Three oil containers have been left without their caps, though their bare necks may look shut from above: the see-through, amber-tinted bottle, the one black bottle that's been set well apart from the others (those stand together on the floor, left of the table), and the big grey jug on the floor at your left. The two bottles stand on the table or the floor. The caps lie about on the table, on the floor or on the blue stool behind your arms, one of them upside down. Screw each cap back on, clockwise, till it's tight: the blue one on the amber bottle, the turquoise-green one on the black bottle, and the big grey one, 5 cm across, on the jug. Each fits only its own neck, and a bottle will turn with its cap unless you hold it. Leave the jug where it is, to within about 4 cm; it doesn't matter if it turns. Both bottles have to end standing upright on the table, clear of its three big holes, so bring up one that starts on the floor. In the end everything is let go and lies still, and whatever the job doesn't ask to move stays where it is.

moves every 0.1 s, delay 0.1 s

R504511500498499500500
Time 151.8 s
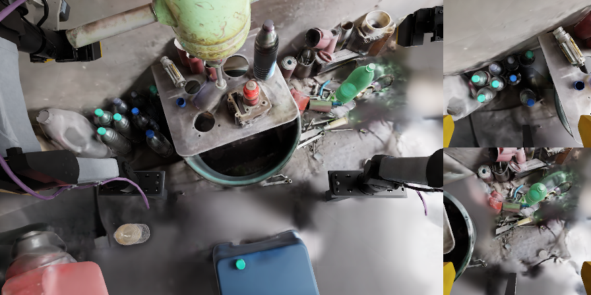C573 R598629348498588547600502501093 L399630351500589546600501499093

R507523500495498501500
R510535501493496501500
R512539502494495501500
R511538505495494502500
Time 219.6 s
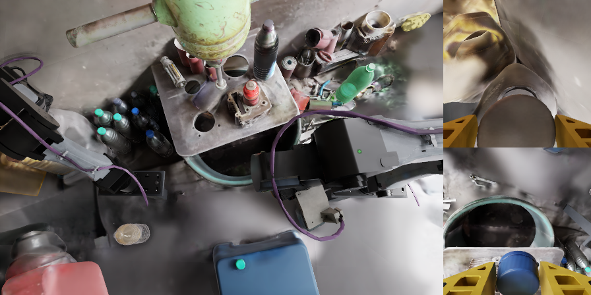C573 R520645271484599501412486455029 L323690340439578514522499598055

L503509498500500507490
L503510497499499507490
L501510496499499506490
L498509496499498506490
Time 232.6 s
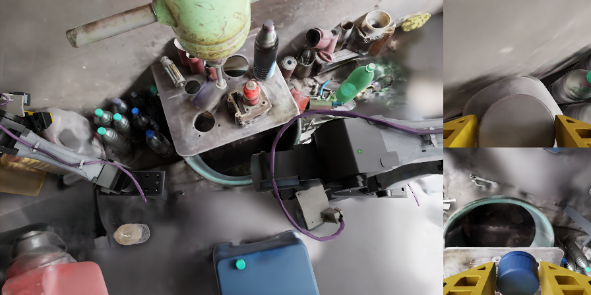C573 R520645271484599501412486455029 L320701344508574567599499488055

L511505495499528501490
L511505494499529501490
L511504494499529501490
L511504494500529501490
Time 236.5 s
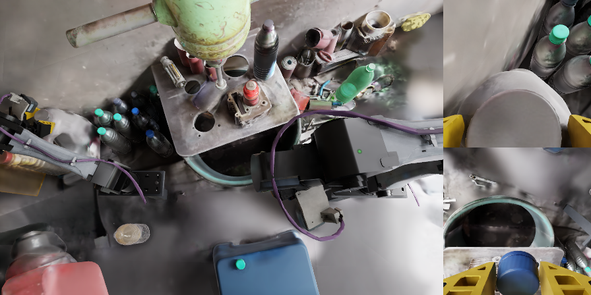C573 R520645271484599501412486455029 L322704342542575551577501436077

L499444469499488497500
L499440459499484497500
L506448453498481496494
L513460452497481494494
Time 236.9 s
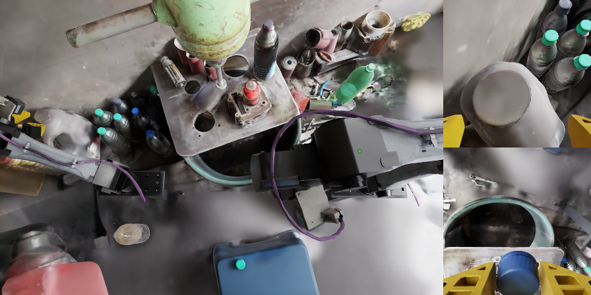C573 R520645271484599501412486455029 L321693333537575555583499445076

L517472458497483493500
L517480460496483493500
L517483459496483494500
L515484460496483496500
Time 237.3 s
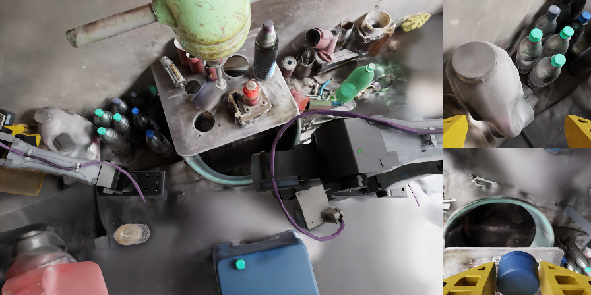C573 R520645271484599501412486455029 L327687320533574559592490461072

L514487459496483498493
L513491459495483500493
L513494460495483500500
L514497460494483500500
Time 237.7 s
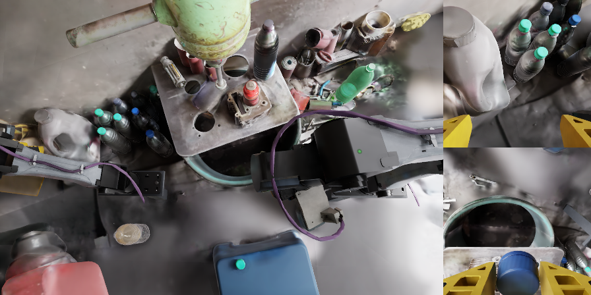C573 R520645271484599501412486455029 L333686307527574561596483478065

L514499460494483501500
L514499463494484501500
L515500462493483501493
L516501462493483502493
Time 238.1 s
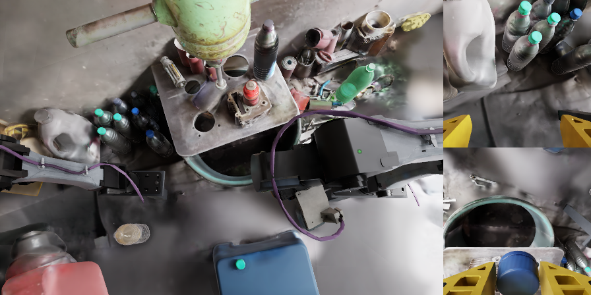C573 R520645271484599501412486455029 L339687297520576561597478494065

L516501464493484502500
L516501463493484502500
L516502463492483503500
L516502466492485503500
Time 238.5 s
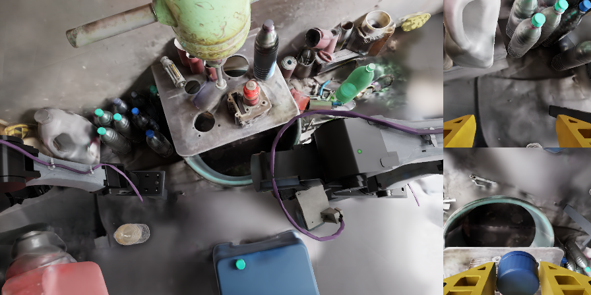C573 R520645271484599501412486455029 L346689286511579560596477513058

L518501465492484503494
L519502464491484503494
L519502467492485503500
L522503468491485503500
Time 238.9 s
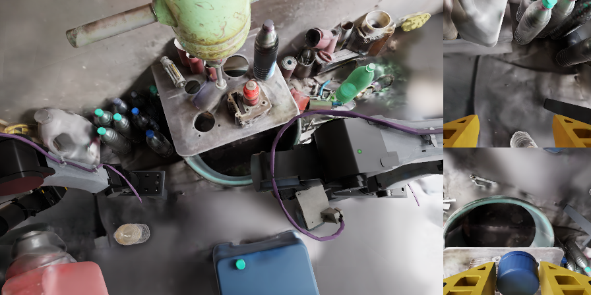C573 R520645271484599501412486455029 L354691275499583555592478534053

L524504467490484503500
L523503470490486502500
L524505470490485502500
L526507470490485501500
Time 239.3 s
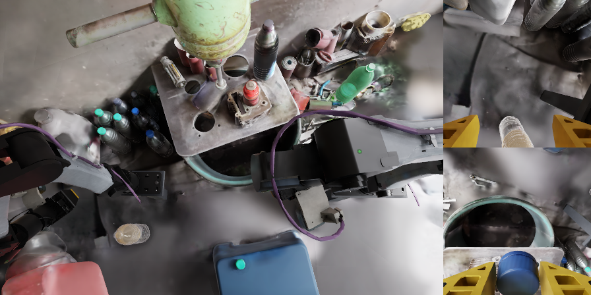C573 R520645271484599501412486455029 L362693267491586549585481549053

L526507473490487501500
L527509473489487501500
L529511474488487501500
L526511477490488501500
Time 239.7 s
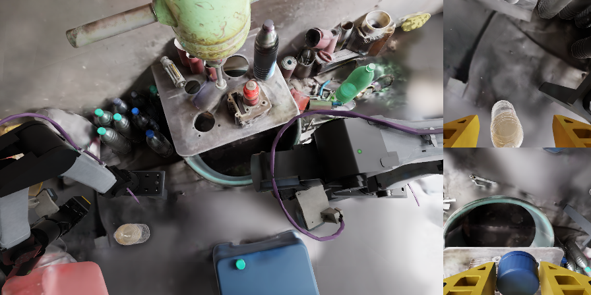C573 R520645271484599501412486455029 L372696260483590540573484567053

L526514475489488500500
L526517473488487500500
L522515477489489500500
L518515475488489500500
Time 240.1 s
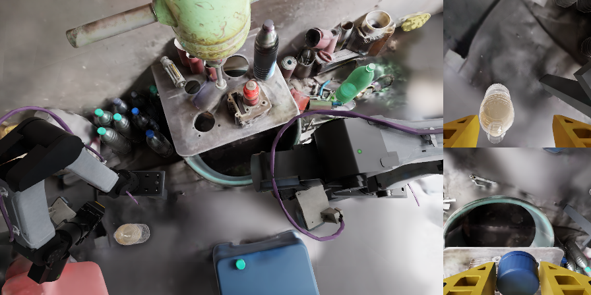C573 R520645271484599501412486455029 L382702255479593532559486580053

L514515473488490501500
L514516473488489501500
L511512478490492500500
L507511480492495500500
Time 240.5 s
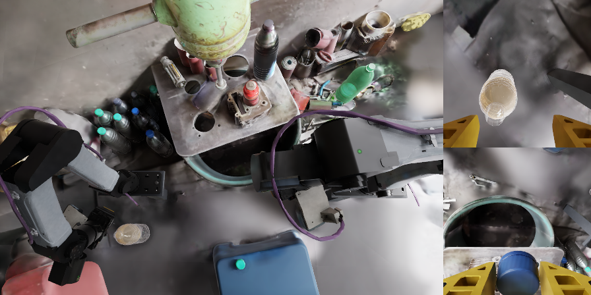C573 R520645271484599501412486455029 L387707250476595521548493588053

L506510482493495500500
L506511484495495500500
L506510486495495500500
L505509487495496500500
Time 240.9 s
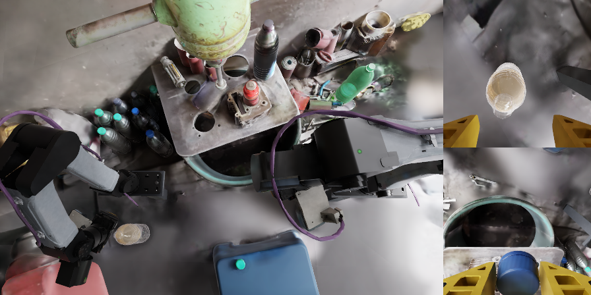C573 R520645271484599501412486455029 L388709246474595516543496590053

L505508487495496500500
L505508488496495500500
L505507488496495500500
L504505491497496499500
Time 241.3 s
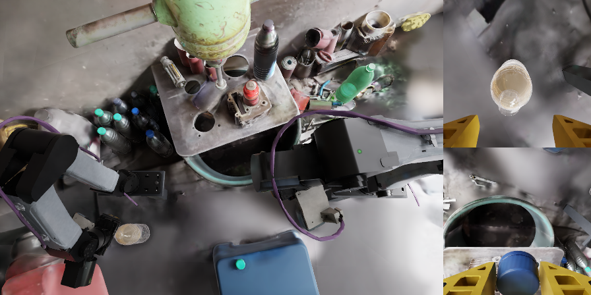C573 R520645271484599501412486455029 L389712244473596512540499592053

L503503493498497499500
L502502495
L503502496
L503501496
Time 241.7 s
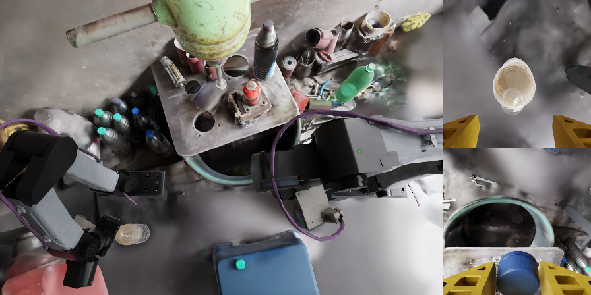C573 R520645271484599501412486455029 L389713242473596511538500592053

L503501496
L502501497
L501501497
L501500498
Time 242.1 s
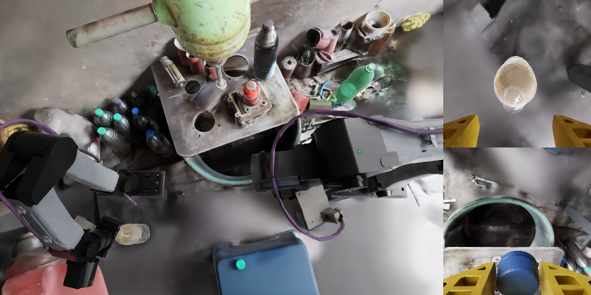C573 R520645271484599501412486455029 L390713242474596510537501593053

hold
hold
hold
hold
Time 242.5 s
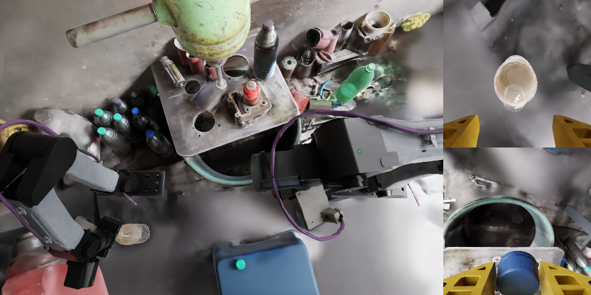C573 R520645271484599501412486455029 L390713242474596510537501593053

L499505499
L499510499499501500500
L499517498
L499521499
L499517498
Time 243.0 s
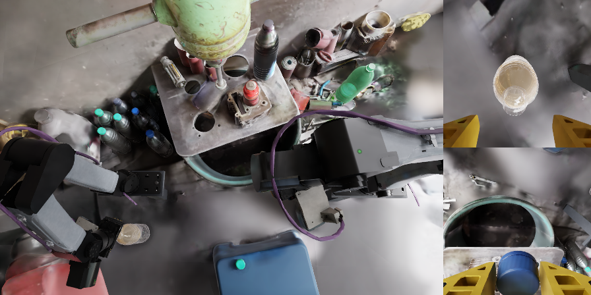C573 R520645271484599501412486455029 L390715241474596510537500593053

L498515497497501501500
L498513495496501501500
L498513497497501501500
L498510498
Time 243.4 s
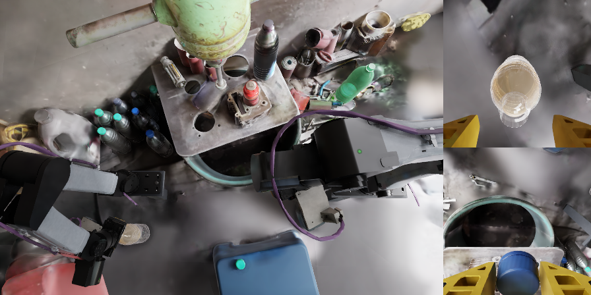C573 R520645271484599501412486455029 L390721241474596509537501593053

L498508498
L498508499
L499509501
L499509502
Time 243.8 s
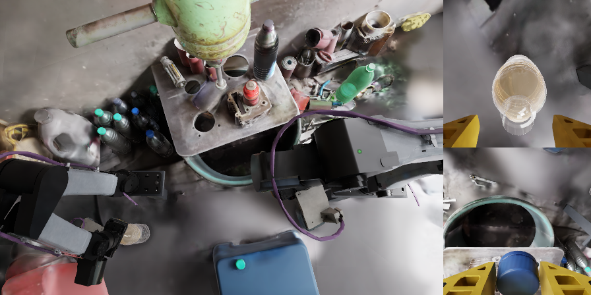C573 R520645271484599501412486455029 L390724240474596508537502593053

L499508501
L498505500
L499503501
L499502502
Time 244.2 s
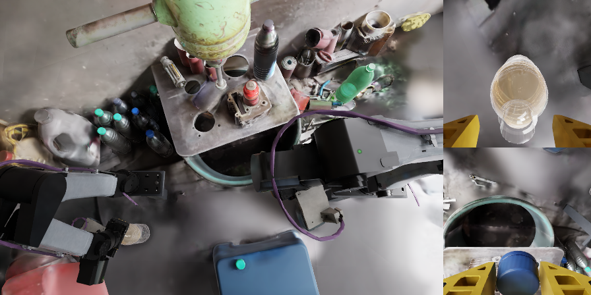C573 R520645271484599501412486455029 L390726240474596508537502593053

L499501503
L499501504
L499501504
L499501503
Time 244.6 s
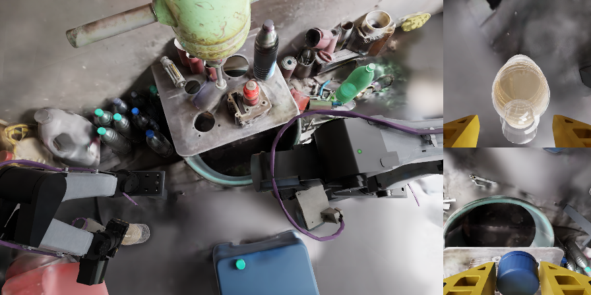C573 R520645271484599501412486455029 L390726240474596507537503593053

hold
hold
L499500501500501500491
L499500501500500500491
L500500501500500500482
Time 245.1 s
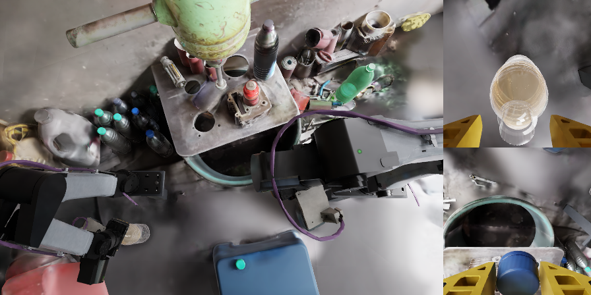C573 R520645271484599501412486455029 L390726241474596508537503593047

L500500500500500500482
L499500500500500500482
L499500500500500500482
L500500500500500500484
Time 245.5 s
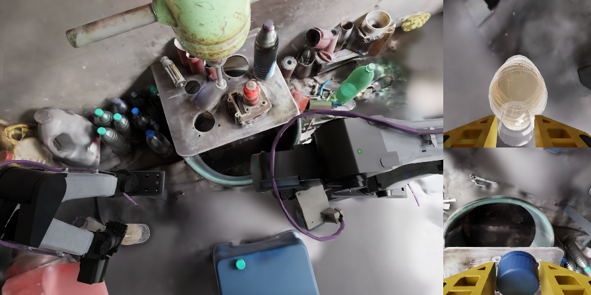C573 R520645271484599501412486455029 L390726241474596508537503593024

L500500499500500500491
L500500500500500500491
L500500500500500500491
hold
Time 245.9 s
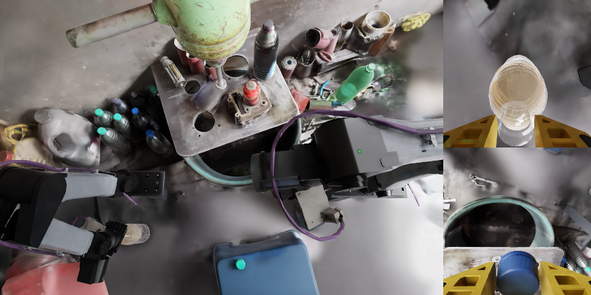C573 R520645271484599501412486455029 L390726241474596508537503593024

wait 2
L503491507503500497490
L506483515506501495490
L507468522506501491490
L506454525505500489490
L499443525501501489490
L494439525500502489490
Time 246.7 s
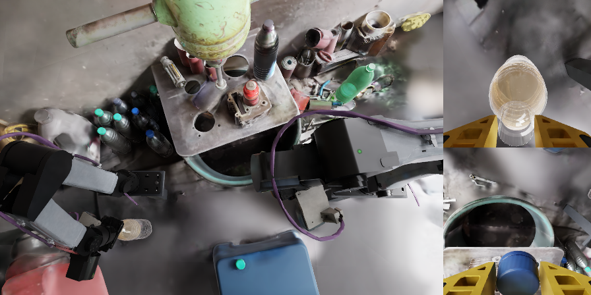C573 R520645271484599501412486455029 L390718245482598509540499592024

L486436523498503492490
L480434520497504495490
L475434520496505499490
L471434520496507502490
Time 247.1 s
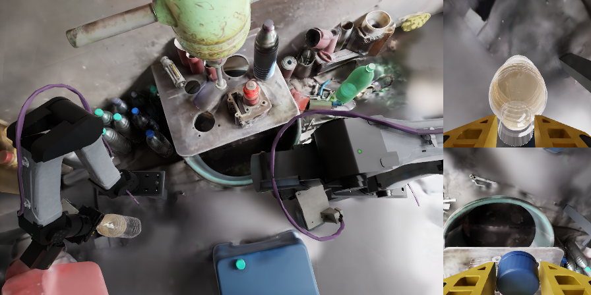C573 R520645271484599501412486455029 L382700250487599505550503586024

L470435525496508505490
L471436528496509507490
L475438534497510508490
L478439537498511509490
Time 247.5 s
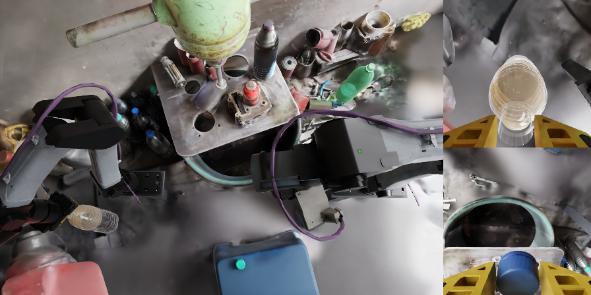C573 R520645271484599501412486455029 L370683258483598503564509577024

L484442543499512509490
L489444547500513510490
L497451545502511509490
L502457540503509508490
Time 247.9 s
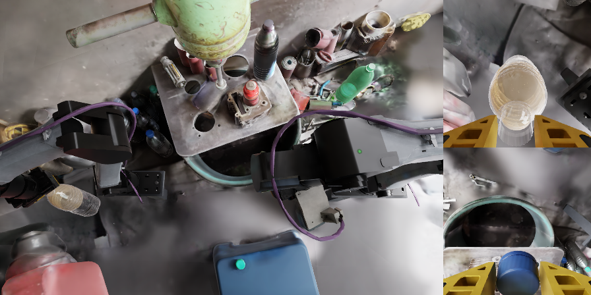C573 R520645271484599501412486455029 L363669274479597507578512562024

L505462537503507507490
L503469524503504507490
L505470525504504507490
L507469527505504507490
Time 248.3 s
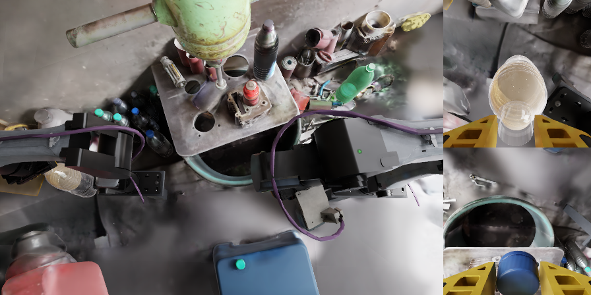C573 R520645271484599501412486455029 L365663286481597513585510552024

L510467536506509507490
L506469527506505508490
L510471526508504507490
L514471529509505505490
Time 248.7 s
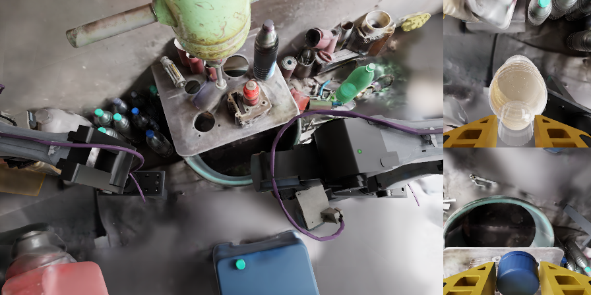C573 R520645271484599501412486455029 L368659295484597517590508543024

L519469537510509504490
L514471529510506504490
L516471528511505502490
L519471529512506500490
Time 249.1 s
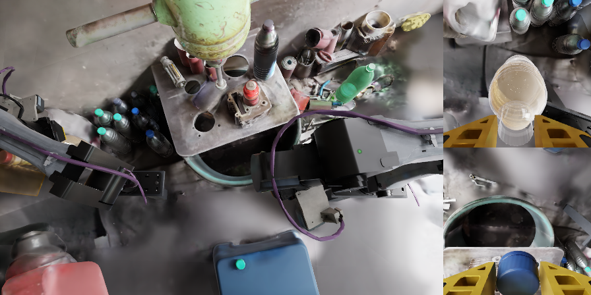C573 R520645271484599501412486455029 L374656304488597522594504533024

L525468535512509499490
L519473528512506499490
L520473528512506498490
L523472529511507497490
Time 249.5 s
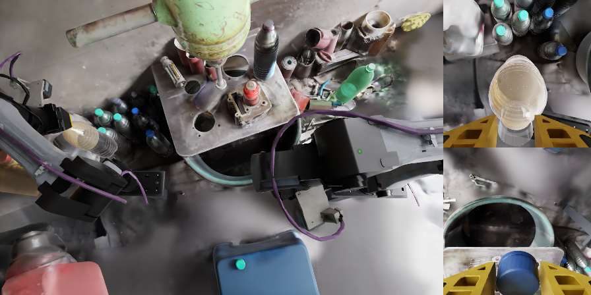C573 R520645271484599501412486455029 L381652312494596527597499523024

L528468534512510496490
L520471527512506497490
L522471525512505496490
L526470526511507495490
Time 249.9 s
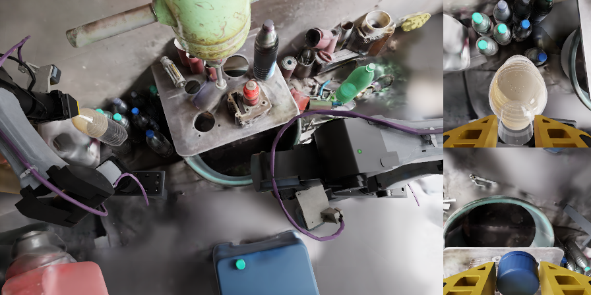C573 R520645271484599501412486455029 L388648320502595530599494512024

L533467531510511494490
L524471525510507495490
L525472524510507496490
L529472524509508496490
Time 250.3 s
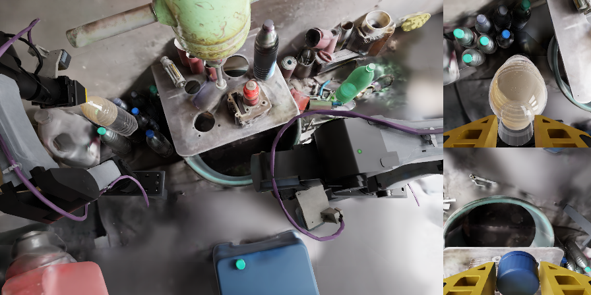C573 R520645271484599501412486455029 L395644327510595531599489500024

L534470528509511497490
L536471529508510498490
L537474528507509498490
L537475527507509499490
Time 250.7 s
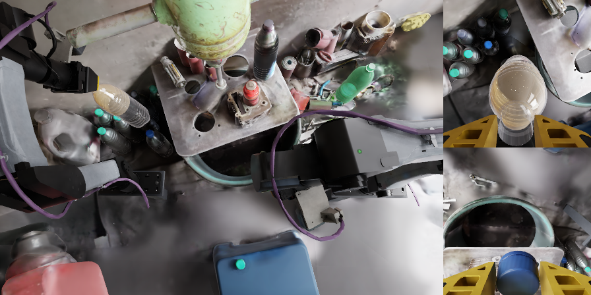C573 R520645271484599501412486455029 L406640335517594528598486486024

L537478525506508501490
L537480524507508503490
L538482523507508504490
L524482519508503502490
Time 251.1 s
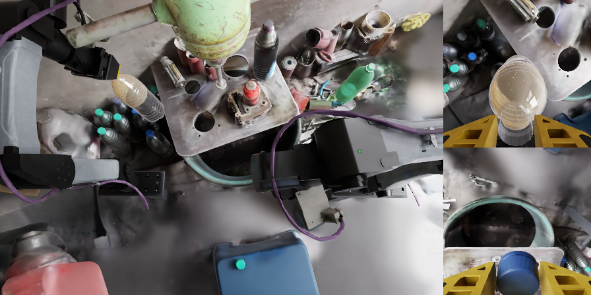C573 R520645271484599501412486455029 L420639341519596522595487471024

L524484518509502503490
L527485518509503504490
L536486520510506506490
L530485519510504503490
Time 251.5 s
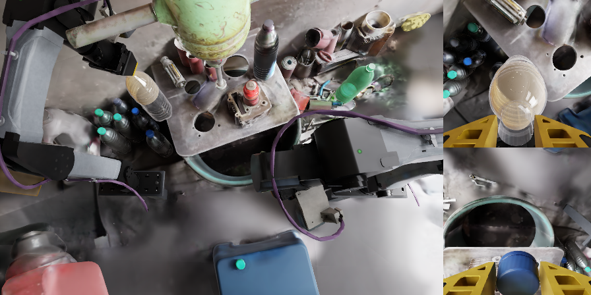C573 R520645271484599501412486455029 L429640344515597518593492463024

L528488518510503502490
L526487517511502502490
L526487518512502502490
L525489517512502500490
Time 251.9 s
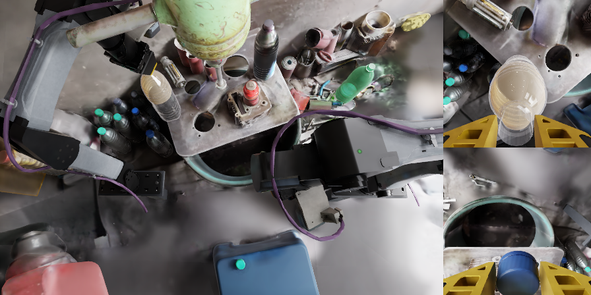C573 R520645271484599501412486455029 L439642345511598515589497455024

L520490516512501498490
L512488516512499497490
L507491515511498497490
L505495514509498496490
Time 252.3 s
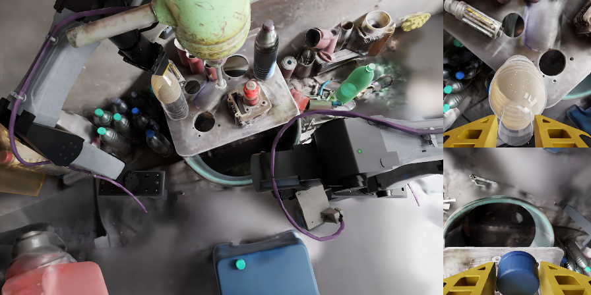C573 R520645271484599501412486455029 L445644346510598516588499452024

L503495513509498497490
L502494511509499497490
L502495511509499497490
L502495511509499497490
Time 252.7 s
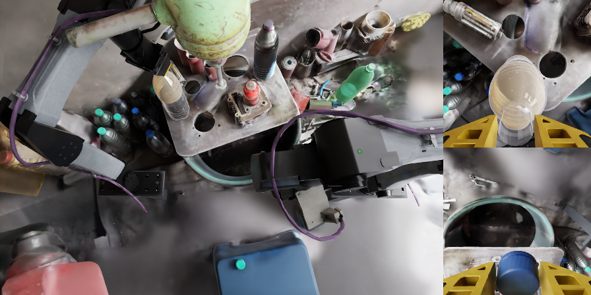C573 R520645271484599501412486455029 L446645346510598516588499452024

L502497511508499497490
L503499512508499498490
L502501511507499498490
L502503510506499499490
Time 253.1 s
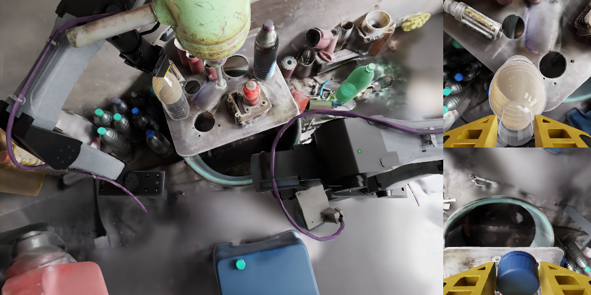C573 R520645271484599501412486455029 L445645346511598517588499452024

L502502511506499499490
L502502512505499499490
L502502512505499499490
L502502512505499499490
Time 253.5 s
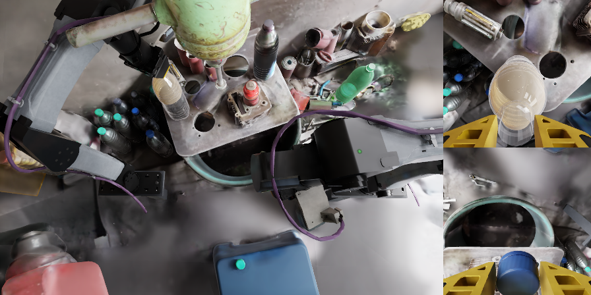C573 R520645271484599501412486455029 L445645345511598518588499452024

L503502512505499499490
L502502512505499499490
L502502512505499499490
L502502512505499499490
L502502512505499499490
L502502512505499499490
L502502512505499499490
L502502512505499499490
L502502512505499499490
L501501505503500500490
L499500497501500500490
L499500498501500500540
L499500498501500500540
L498498500502500500531
L499496501502500500508
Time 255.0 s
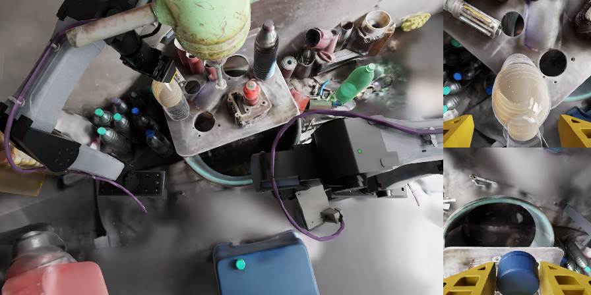C573 R520645271484599501412486455029 L445646345510598517588499452064

L499496501
L499496501
L499496501
L499496501
L498491500503500498500
L497487498503501497500
L495483497506503493500
L493479495508505490500
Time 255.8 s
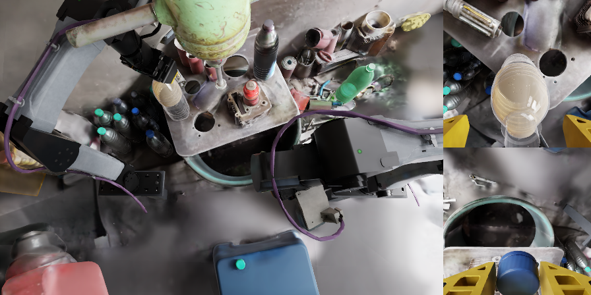C573 R520645271484599501412486455029 L445646345510598517588499452069

L491481493511507484500
L491488494513509480500
L495496495515511478500
L500498499518513477500
